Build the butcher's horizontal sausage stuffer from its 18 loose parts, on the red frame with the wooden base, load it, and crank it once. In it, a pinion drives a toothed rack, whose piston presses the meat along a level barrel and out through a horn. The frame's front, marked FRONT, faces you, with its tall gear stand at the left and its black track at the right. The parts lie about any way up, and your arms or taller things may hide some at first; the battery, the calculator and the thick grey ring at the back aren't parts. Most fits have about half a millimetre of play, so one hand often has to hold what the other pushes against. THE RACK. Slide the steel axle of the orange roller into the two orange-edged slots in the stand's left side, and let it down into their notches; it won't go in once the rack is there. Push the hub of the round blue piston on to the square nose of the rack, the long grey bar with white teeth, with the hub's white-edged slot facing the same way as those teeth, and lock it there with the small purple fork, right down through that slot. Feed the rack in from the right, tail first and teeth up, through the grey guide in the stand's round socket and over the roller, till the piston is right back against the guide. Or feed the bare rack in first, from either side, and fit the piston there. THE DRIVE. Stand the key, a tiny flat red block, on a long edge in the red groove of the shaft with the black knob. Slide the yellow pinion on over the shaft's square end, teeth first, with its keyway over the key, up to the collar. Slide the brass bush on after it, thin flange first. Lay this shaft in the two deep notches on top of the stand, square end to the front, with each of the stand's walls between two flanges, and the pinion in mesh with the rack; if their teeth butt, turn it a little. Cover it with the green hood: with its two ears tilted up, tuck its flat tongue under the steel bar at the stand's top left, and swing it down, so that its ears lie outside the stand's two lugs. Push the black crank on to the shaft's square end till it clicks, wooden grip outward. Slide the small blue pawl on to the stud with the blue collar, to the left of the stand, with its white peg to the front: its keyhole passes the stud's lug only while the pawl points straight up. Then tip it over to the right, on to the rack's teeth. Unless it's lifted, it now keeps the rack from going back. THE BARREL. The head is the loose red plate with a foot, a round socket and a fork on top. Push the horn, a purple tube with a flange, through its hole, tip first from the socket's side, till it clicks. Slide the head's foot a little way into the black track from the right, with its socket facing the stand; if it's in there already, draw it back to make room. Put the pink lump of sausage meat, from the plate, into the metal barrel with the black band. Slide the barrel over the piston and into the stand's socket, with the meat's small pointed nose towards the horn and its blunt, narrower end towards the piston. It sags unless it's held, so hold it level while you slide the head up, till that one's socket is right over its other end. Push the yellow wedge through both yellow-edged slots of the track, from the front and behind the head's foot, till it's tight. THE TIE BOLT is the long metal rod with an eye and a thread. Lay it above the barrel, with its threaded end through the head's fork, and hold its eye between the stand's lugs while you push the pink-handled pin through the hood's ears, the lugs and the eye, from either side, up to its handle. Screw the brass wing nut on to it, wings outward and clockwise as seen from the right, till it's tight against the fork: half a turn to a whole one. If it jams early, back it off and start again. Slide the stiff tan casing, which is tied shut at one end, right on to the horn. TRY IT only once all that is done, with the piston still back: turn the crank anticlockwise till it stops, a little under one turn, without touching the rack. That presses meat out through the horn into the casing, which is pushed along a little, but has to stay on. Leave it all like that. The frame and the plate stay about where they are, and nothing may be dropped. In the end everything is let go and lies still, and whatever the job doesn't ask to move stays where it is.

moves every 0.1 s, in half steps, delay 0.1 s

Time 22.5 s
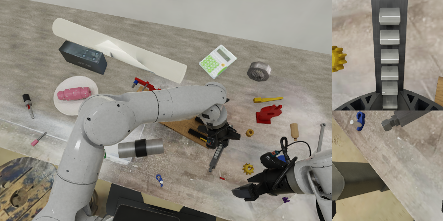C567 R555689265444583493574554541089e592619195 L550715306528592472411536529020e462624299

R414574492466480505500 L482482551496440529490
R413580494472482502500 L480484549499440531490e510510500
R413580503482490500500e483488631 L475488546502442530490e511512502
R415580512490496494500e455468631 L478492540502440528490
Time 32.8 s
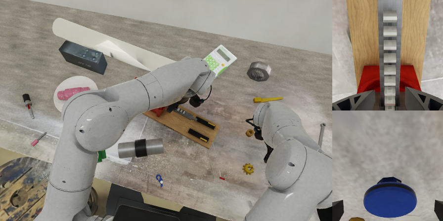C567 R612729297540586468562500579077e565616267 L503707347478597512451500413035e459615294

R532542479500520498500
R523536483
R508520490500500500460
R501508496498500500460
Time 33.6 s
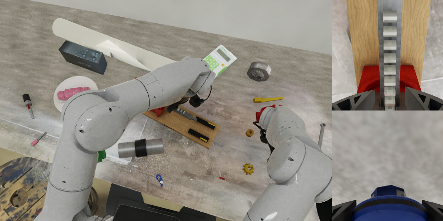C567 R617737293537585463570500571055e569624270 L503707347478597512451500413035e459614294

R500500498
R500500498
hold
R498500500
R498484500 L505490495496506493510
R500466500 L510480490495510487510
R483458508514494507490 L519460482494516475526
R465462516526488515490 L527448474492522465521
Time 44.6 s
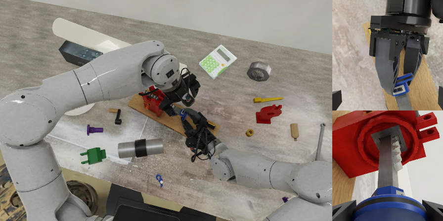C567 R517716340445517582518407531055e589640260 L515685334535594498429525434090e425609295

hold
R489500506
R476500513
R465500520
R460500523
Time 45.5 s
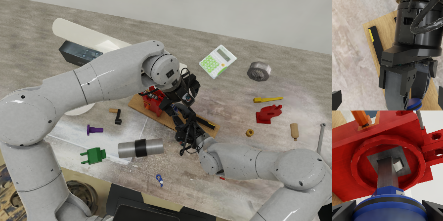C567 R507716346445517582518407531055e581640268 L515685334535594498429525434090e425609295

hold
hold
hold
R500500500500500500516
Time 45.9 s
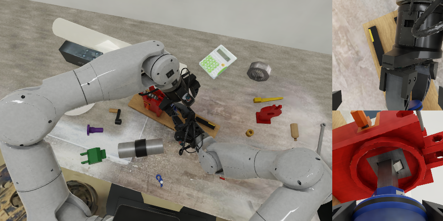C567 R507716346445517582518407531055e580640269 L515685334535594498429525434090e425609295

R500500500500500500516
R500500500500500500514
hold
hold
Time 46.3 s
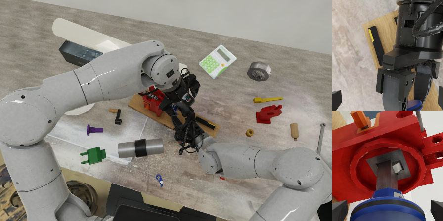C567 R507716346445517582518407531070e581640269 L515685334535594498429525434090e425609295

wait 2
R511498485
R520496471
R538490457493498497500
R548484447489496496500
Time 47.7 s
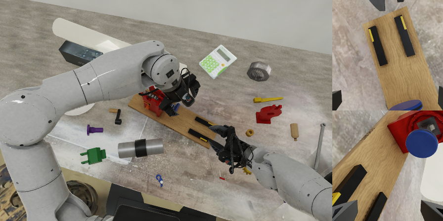C567 R541710317440553560494422563054e586609234 L515685334535594498429525434090e425609295

R604500432479496472493e472462449
R604500432479496472495e474468455
R599500429479496472493
R599502429479496470495
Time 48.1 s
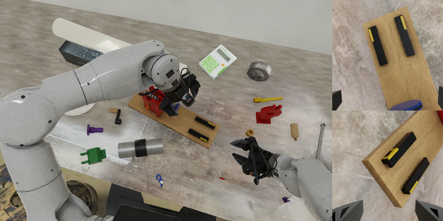C567 R564711301451574545475438574043e579600224 L515685334535594498429525434090e425609295

R596506424481498467494
R596506424483498467500e478482466
R590510417480498465500e480486465
R587512420482498463500
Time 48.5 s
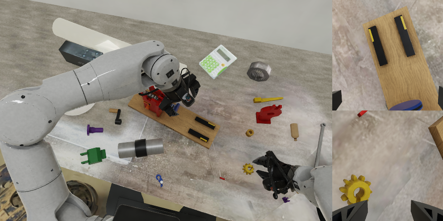C567 R583712284469590532460457581037e573595219 L515685334535594498429525434090e425609295

R584518416483500459500
R581522413482500457500
R571526415484500456500
R566530420486500454500e487494495
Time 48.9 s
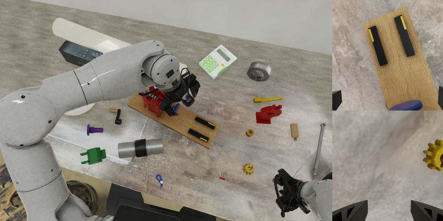C567 R601716268498598520449482584037e568592216 L515685334535594498429525434090e425609295

R544526439488500466500e497498497
R524520462493502477500
R512512481497502488500
R500506490
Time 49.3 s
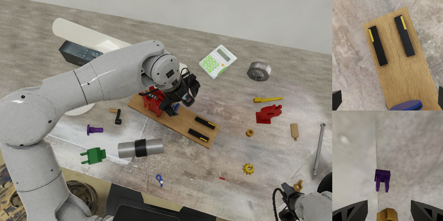C567 R610721258521597514447499585037e566591216 L515685334535594498429525434090e425609295

hold
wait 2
R504516501500506500500
R507530503500514500500
R511552506498518500500
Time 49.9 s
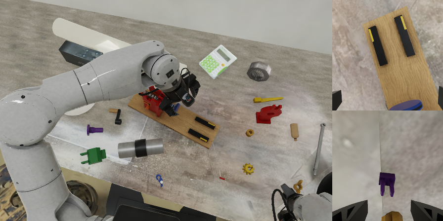C567 R611723257522597514450499587037e569592218 L515685334535594498429525434090e425609295

R514566509500520500500
R510558508500512502500
R507544505
R507522503500500500463
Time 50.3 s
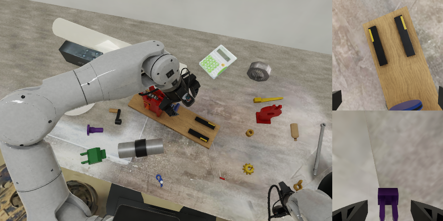C567 R613734258523597511459499591037e578599223 L515685334535594498429525434090e425609295

R502508500500500500463
R500500502500500500478
R500500500500500500486
R500502500500500500486
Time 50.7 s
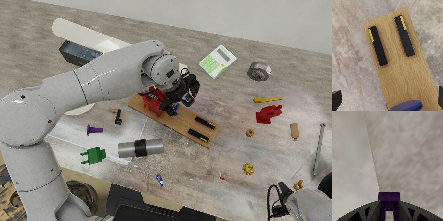C567 R614736258523597511459499591015e580600224 L515685334535594498429525434090e424610295

R500502500500500500486
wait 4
R500482500 L492490500496504493495
R500466500 L484482501495506485495
R485454518502498508490 L471482506487508468481
R466452532503498516490 L462484506482512453483
R443454559507496525490 L452498515477510444475
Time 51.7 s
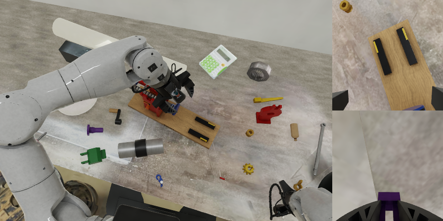C567 R610730260518598511459497591015e576597222 L512681334550586490429534438075e415615296

R424458576510494535490 L454506514475508440483e402606511
R417458581510494539490 L454514512473506440477e418614508
R417458578510496539490e519512482 L455514510475504440485
R414456576510496539490e524516487 L454510506475502440492
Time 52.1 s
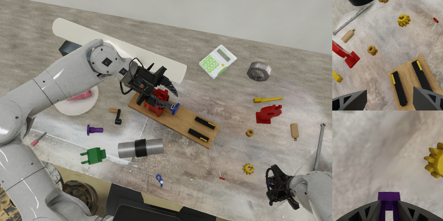C567 R594722274491598517459481589015e575596219 L504680336580554472443552437045e398633297

R412454576511498541490 L456500504477502440500
R413452572509498541490 L459492501480500445500
R413452568507498541490 L464486496481500451500e475580489
R410450567509498543490e533528509 L474486495486500464500e481568490
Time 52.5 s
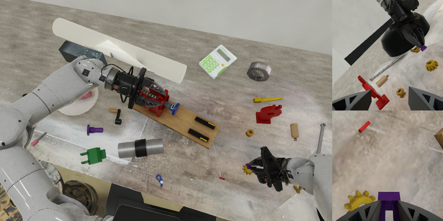C567 R574712289462590523467464587015e579599219 L496677336593511465466563430041e391648296

R412450564509498541490e540536506 L479494498489498476500
R408448565509500543490 L489498498494500489500
R407446563509500543490
R408448559507500543490e542550515 Le495520495
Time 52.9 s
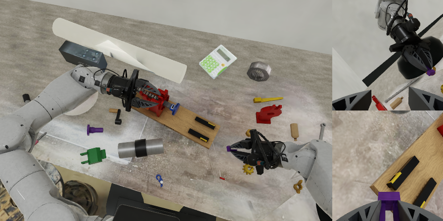C567 R555702302436572528482450585015e585605222 L492675335594495465476562426041e389656295

R408448559509500543490e552562511 Le495524495
R405442562512500545490
R405442560511500543490 L500504500
R406444555511500543490e529558539
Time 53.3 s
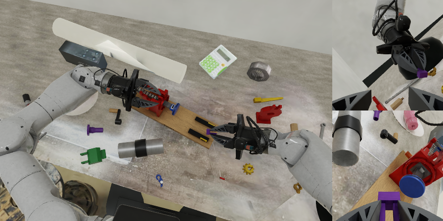C567 R536691314418546533500442581015e593615227 L493674335594495465476563426041e388659294

R405446553511498543490e528564545
R410444555511500543490 Le497520495
R413448552512498538490 Le497522495
R434466535508498527490e500540547 L498502498
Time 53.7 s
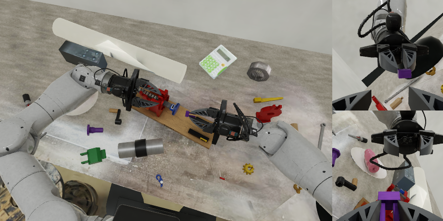C567 R517680326408516536519438576015e596625237 L493674335594495465475563426041e388660294

R454478522506498517490e506540529 L498504498
R480484513504500509490
R493494506
hold
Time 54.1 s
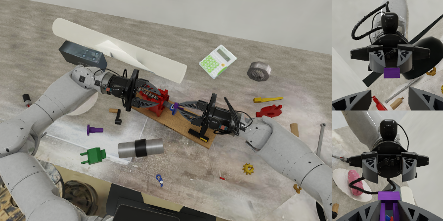C567 R510676330407505536525438574015e596630243 L493675335594495465476562426041e388661294

hold
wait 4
L515500495
L528500490
L551498479
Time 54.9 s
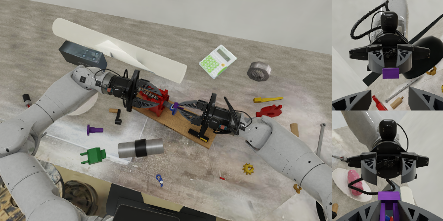C567 R510676330407505536525438574015e596630244 L494675335594495465476562426041e388662294

L566498473
L558496473e514524507
L543496480e511528504
L521498491498500498460
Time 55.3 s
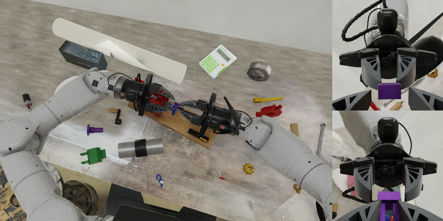C567 R510676330407505536525438574015e596630244 L504675331594496465475563426041e390663296

L507500496498500498460
L502498502500500498475
L500500500500500500483
L500500500500500500483
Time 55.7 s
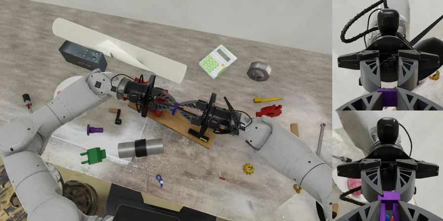C567 R510676330407505535525438574015e596630244 L507675330594495465475562426019e391665296

L500500500500500500483
L502500500
L502500500
L500500500
L500500500
R500498500500500500523 L502500500
R500498500500500500523 L502500500
R500500498500500500518 L500498500
L500498502
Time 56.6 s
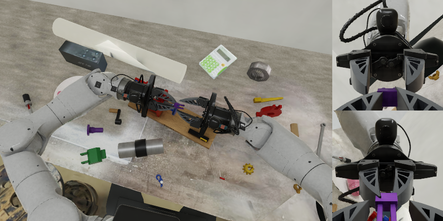C567 R510675330407505536525438574035e596630243 L507675330594495465475562426019e391665296

hold
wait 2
R511502495
R525500491
R548498483
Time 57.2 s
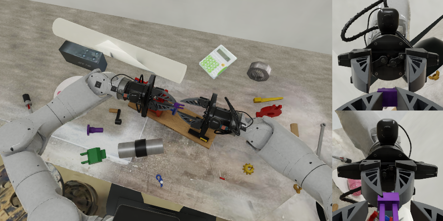C567 R511675329407505535525438574036e597631242 L507675330594495465475562426019e391665296

R563498478e531536446
R556498484e530542450
R541494491
R520498496
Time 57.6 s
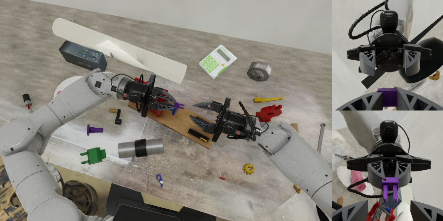C567 R520675326407505535524438574036e601636234 L507674330594495465475562426019e391665296

R506500501
hold
hold
R518502500502504498500 L501508504498498511490
R535502501505508495500 L502516510498498521490
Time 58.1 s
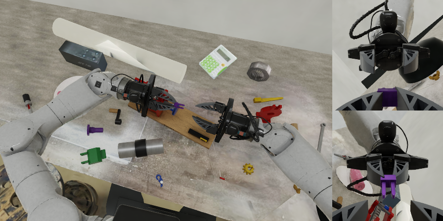C567 R523675325407505536525437574036e602637231 L507675330594497465475561425019e391664296

R570502501508516492507 L500528516503496540490
R594502500510522490507 L499538525503492559490
R611504494510526492511e518566406 L497532525502490565490
R618506489511528494508e511584401 L499532525502490565490e527464521
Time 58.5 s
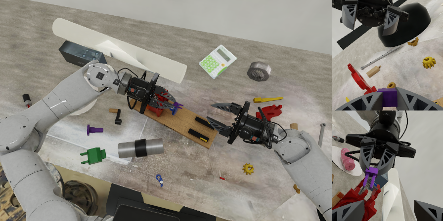C567 R538676325412509547529431567044e605643220 L507683334591529470459548422019e392659297

R619512484510530498512 L501532522502490565490e541466528
R617518481508528500508 L503530522502490565490
R610538478505526505514 L503532522502488567490
R604550479504526507511 L503532522504488567490
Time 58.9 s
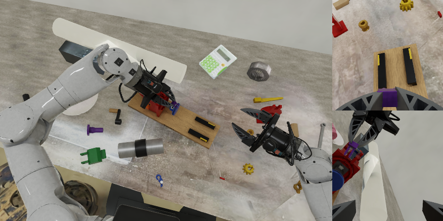C567 R561680321423508563538427556059e605661202 L505692339568569477448523418019e401650303

R571572489500518510517 L501536522508490566490
R541584499497510513512e497520507 L503536524510490563490
R499590513490498510515e506514536 L504528520508492547490
R471576527492492510509 L505520515509496531490
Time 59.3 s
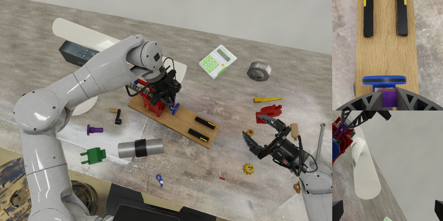C567 R573694320429503571549430552079e602671199 L505700344532594485450503413019e419639308

R439568540491484506508 L500512508505498515490
R418564549489480506500 L502504502
R405540553491478506500
R401532552492476502500 Le505478495
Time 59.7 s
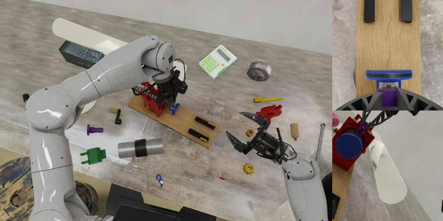C567 R560707328422505562545436562089e599686211 L505702346523597488451500413019e426636309

R395522552493474497500 Le505474493
R390518551493472495500 L497498505
R395508543494472493500
R400506538494474489500
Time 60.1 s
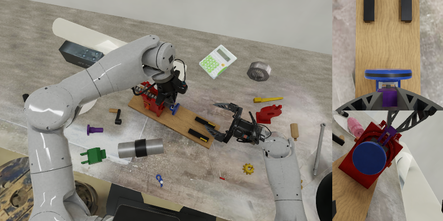C567 R542712336413510548532438572089e592697226 L505702345522597488451500413019e426633308

R426502528494480491500
R447500518497486495500 Le505482495
R477502509497494497500 Le505482495
R492502502 L497498503
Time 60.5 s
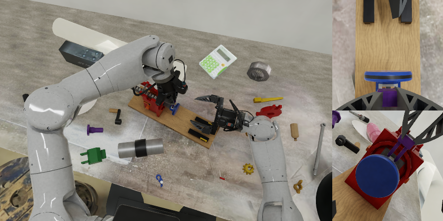C567 R526713342407517533517440578089e586699241 L505703345523597487451500413019e427632308

hold
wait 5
L500508502503500505490
L500518502505502511490
L502514500504502509490
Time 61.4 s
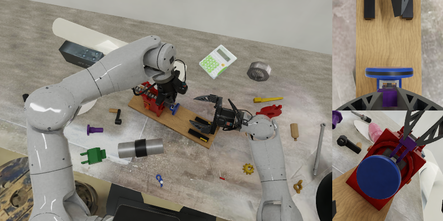C567 R525713342407518533516440578089e586699241 L505703346520597489451500413019e428631307

L502504500
hold
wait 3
L498500500497500495490
L498500498494500489490
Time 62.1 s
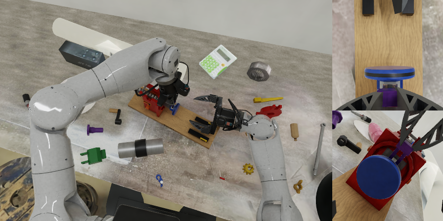C567 R525713342407518533516440578089e586699241 L505705346517598490451500413019e430631307

L498502498494500491490
L500504498
L502510498
L502518498
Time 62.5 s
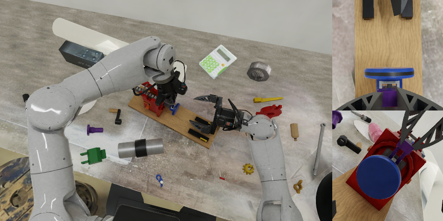C567 R525713342407518533516440578089e586699241 L505705346522597488450500413019e427632308

L502514498
L500508498
L500506498
L500506498
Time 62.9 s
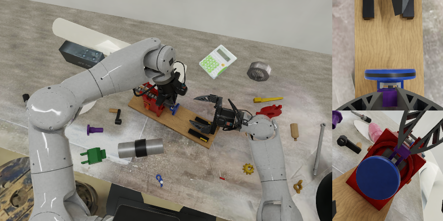C567 R525713342407518533516440578089e586699241 L505706346522597488450500413019e428632308

L500506498
L500506498
L500506498
L500504498
L498504498
L498504498
L500504498
L500504498
L500504498
L500498498
L500492500
L500492498501500504490
L502494498501500506490
L502494498
L500494502e507486496
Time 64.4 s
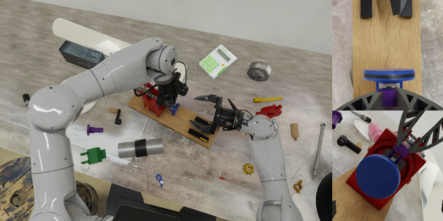C567 R525713342407518533516440578089e586699241 L505706345520597487450499413019e429632308

L498494502e503488495
L501494504
L502494502
L500494502
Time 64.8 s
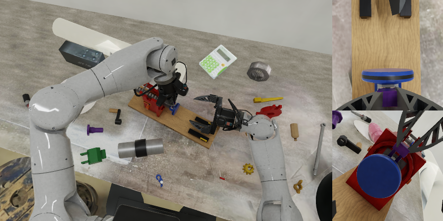C567 R525713342407518533516440578089e586699241 L505706345519597487450499413019e429631307

L500494502
L500494502
L500494502
L500494502
L500496502
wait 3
L500498502500500502490
L498498502501500506490
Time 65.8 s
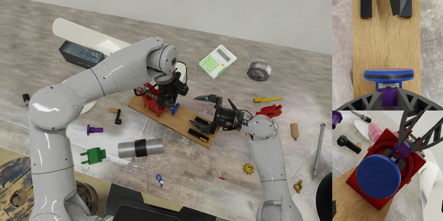C567 R525713342407518533516440578089e586699241 L505705346519597488450499413019e429631307

hold
hold
L500508500
L500516500
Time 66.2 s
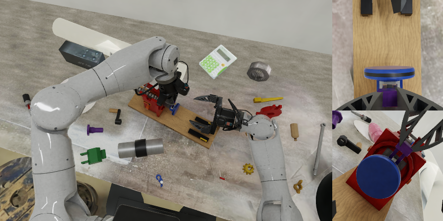C567 R525713342407518533516440578089e586699241 L505705346517598488450498413019e431630307

L500514500
L500508498e502494498
L500506498e502492498
L500506498
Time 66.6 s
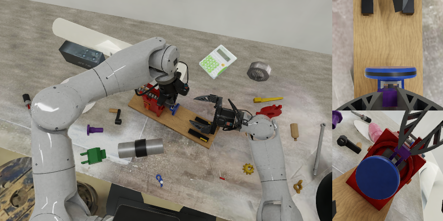C567 R525713342407518533516440578089e586699241 L505706346517598488451499413019e431630307

L500506498
L500506498
L500506498
L500506498
L500506498
L500506498
L500506498
L500506498
L500506498
L500498500
L500492500
L500492498499498496490
L499494496500498492490
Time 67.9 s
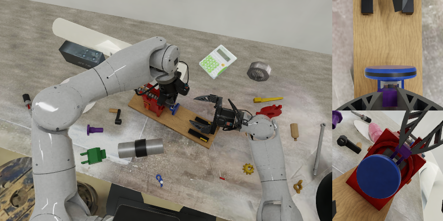C567 R525713342407518533516440578089e586699241 L505706346517598488450498413019e432629307

L500496498501498494490
L500496500
L502496500
L502496500
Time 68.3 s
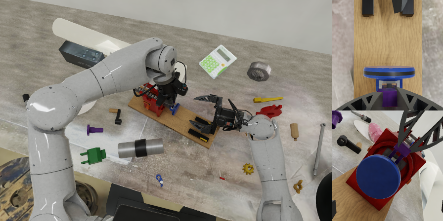C567 R525713342407518533516440578089e586699241 L505705346520597489451500413019e429629307

L502496500
L502496500
L502496500
L502496500
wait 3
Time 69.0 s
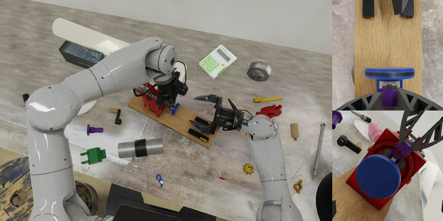C567 R525713342407518533516440578089e586699241 L505705346520597489451500413019e429629307

hold
L500502500500502502490
L502502500501504504490
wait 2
L496510501
L496518501
